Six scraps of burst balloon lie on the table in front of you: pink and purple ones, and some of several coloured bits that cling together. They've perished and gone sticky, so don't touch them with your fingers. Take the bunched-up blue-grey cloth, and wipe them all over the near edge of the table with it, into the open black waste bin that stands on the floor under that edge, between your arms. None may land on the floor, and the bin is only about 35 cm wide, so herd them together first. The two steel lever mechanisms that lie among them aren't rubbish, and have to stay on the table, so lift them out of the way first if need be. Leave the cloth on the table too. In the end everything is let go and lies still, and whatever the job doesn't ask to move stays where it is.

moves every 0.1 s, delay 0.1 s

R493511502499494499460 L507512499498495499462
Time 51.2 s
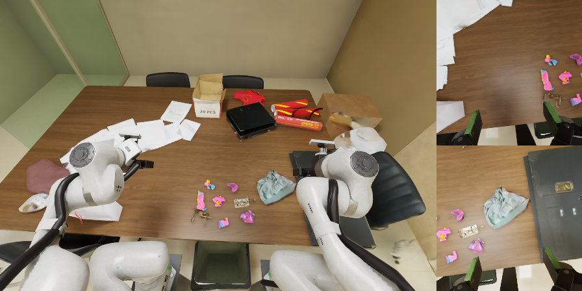C551 R591674355503589545600499495087e569627208 L413671365503588548600499496088e423628215

R486523505497488497460 L514523497497491498462
R474541510496480496460 L524541496495484497466
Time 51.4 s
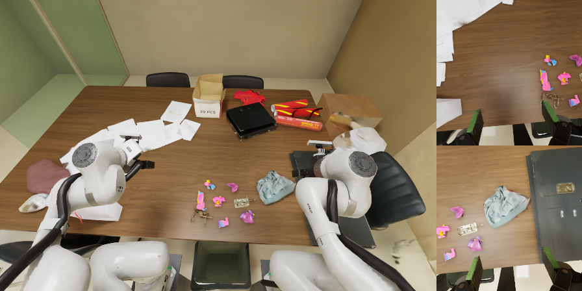C551 R589677355502590543600497502080e570626209 L414674365502589546600497501080e424628215

R469550512495474494465 L529551495494479495476
R465556513494471494474 L534558494493477496484
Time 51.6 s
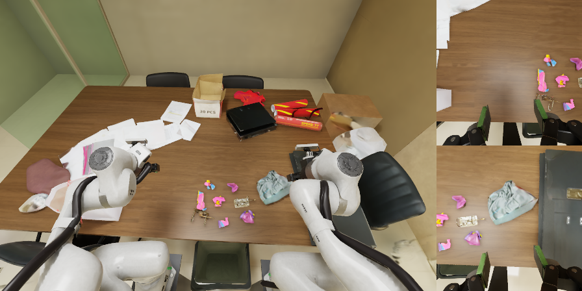C551 R583686357498592540598494519061e575623212 L420684363499591542599494514061e427627216

R465555514494472494483 L535556495493477496494
R466554514494472495493 L535556495493477495500
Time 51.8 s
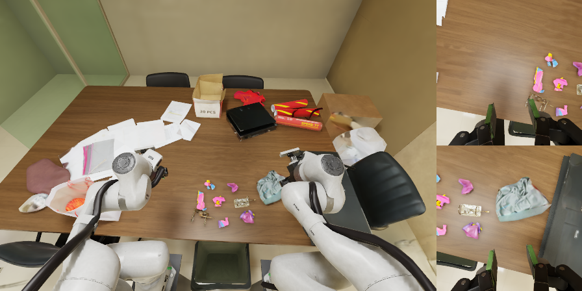C551 R575698359495594535591490541043e581617220 L427696362495593536594492532050e430625219

R466555513494471494500 L535557495493477495500
R466555514494471494500 L535557495493478495500
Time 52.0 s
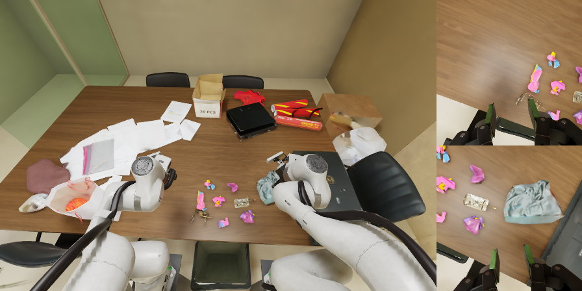C551 R568710362492596528579489560039e584610233 L434708360493595530587491549050e432620225

R465555515494471494500 L536556495493478495500
R466555515494472494500 L536557496493477495500
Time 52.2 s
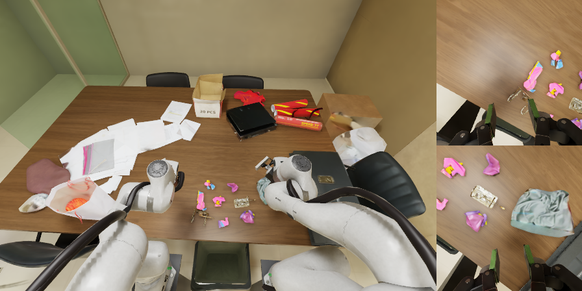C551 R560722364491597522563489577039e585604249 L441720358493597523577491563050e434613234

R465555514494472495500 L536557496493477495500
R465555514494471495500 L536557497493477495500
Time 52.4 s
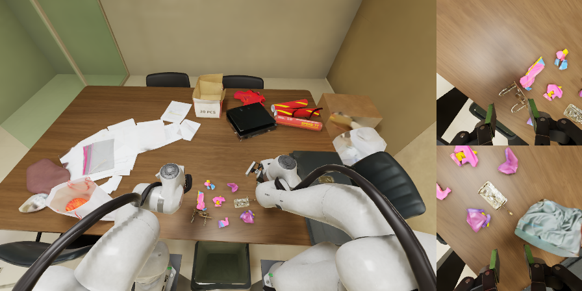C551 R553734366492599515544490589039e580601267 L449733357493598516564492576050e437607248

R465555515494472494500 L535557496493477495500
R467554515494471494500 L535557496493477495500
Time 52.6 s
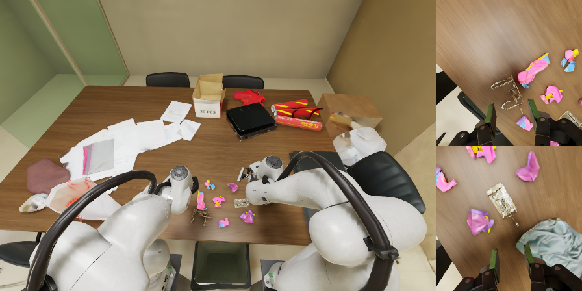C551 R545746368494599509523493597039e571602283 L456745355495599509549494587050e439603265

R468552514494470494500 L535556497493476494500
R478542511496482496500 L526547499495484496500
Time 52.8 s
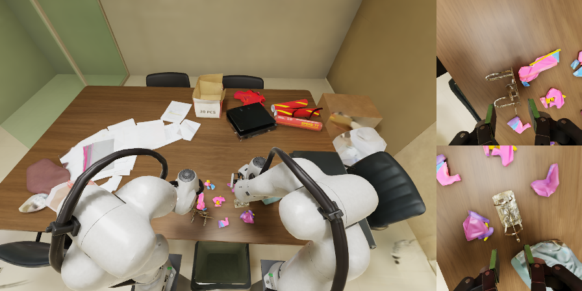C551 R538758371497600503499497600039e559606296 L463756354497600504535498594050e437602284

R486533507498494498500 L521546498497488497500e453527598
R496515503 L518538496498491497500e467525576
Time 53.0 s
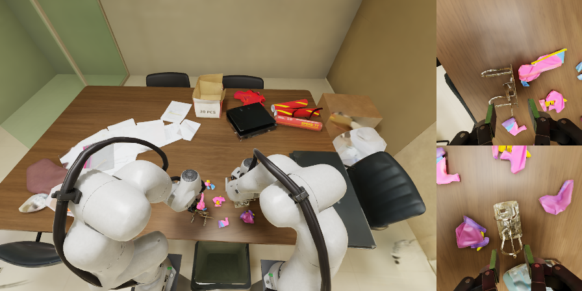C551 R534766373500600500489500599039e551611304 L466760354498600501529499596050e431603298

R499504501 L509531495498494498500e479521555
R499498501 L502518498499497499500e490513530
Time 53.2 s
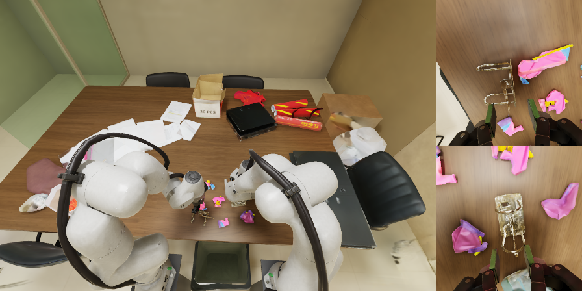C551 R534769373500600500488500599039e549613307 L469766353500600500524500597050e426606309

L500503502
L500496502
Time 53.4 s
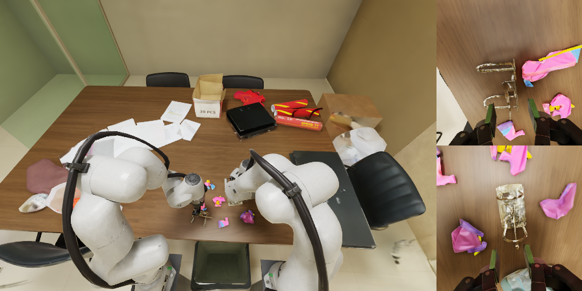C551 R533769374500600500488500599039e549613306 L469770353501600499523501597050e423609315

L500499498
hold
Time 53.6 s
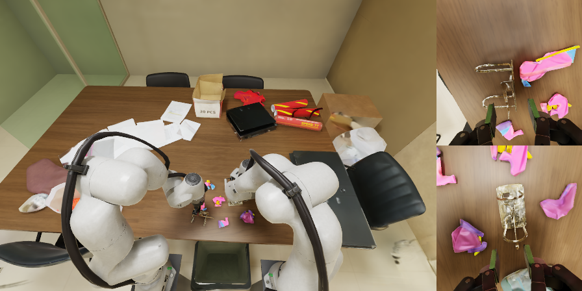C551 R533769373500600500488500599039e549613306 L469769353500600500523500597050e424609314

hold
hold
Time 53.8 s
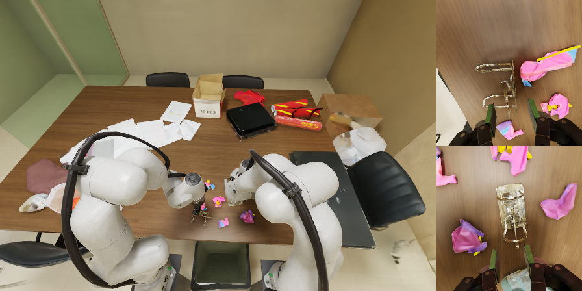C551 R533769373500600500488500599039e549613307 L469769353500600500523500597050e424609314

hold
R488504503 L498512500500502500500
R475507506 L497523499500503500500
R474517506 L499530499
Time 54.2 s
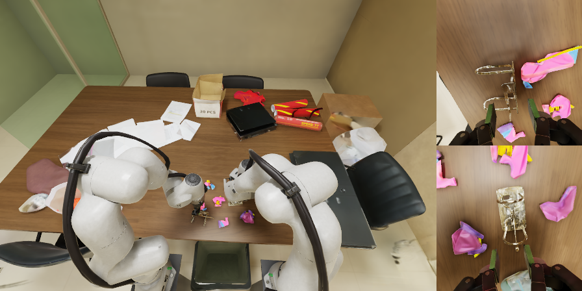C551 R530770374500600500488500599039e548614307 L468772353500600499525501597050e424610317

R484523504 L499527501501501500500
R496527504 L499522503
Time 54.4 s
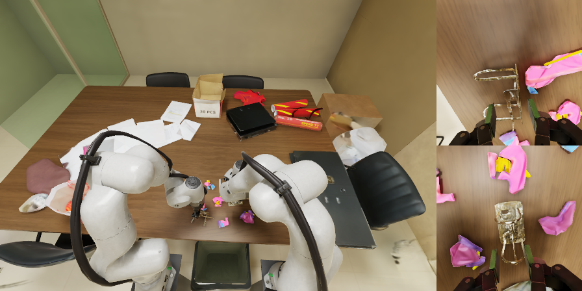C551 R525773375500600500488500599039e545617310 L468778353500600499525501597050e425615324

R498527503 L501520501
R499526502 L501516501e523511510
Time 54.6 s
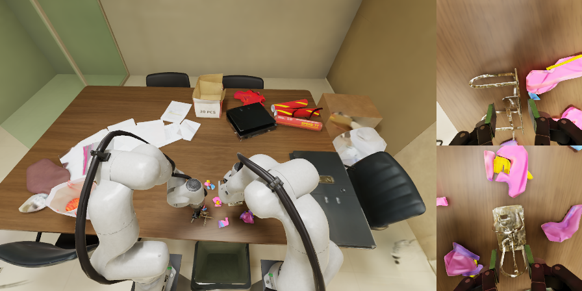C551 R525779375500600500488500599039e542621314 L468783353500600499526501597050e428618328

R500524502 L500512501e525508505
R499517502 L502504500501500500460
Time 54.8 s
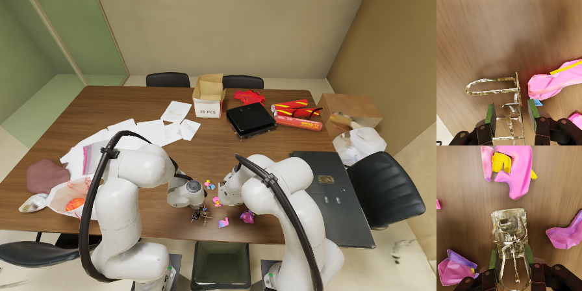C551 R525785375500600500488500599039e541624318 L467786353500600499526501597050e431621331

R499512502 L501501501500500500460
R499505501501500501460 L498499502500500499460
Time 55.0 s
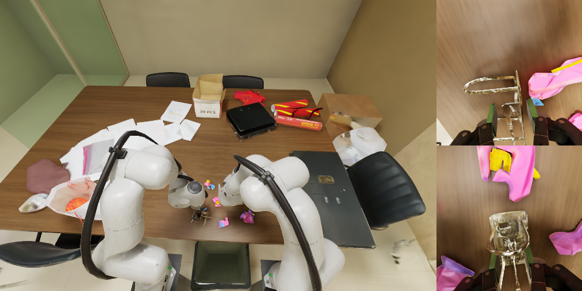C551 R525788375500600500488500599039e540627320 L468787353500600500526500597042e434621331

R499501502501500501460 L499499500500500500463e510498495
R500499501500500500463 L501500498500500500472e515498494
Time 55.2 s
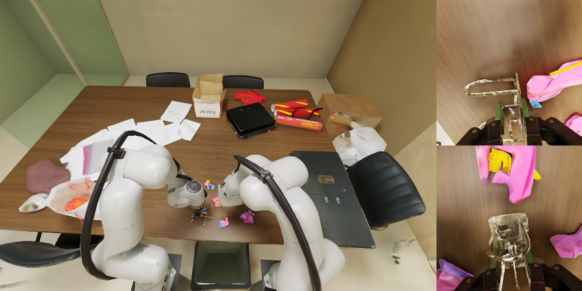C551 R525789375500600500488500599032e540627321 L467787354500600500526500597028e434621330

R500499500500500500472 L501500498500500500473
R500499500500500500481 L500500499500500499473
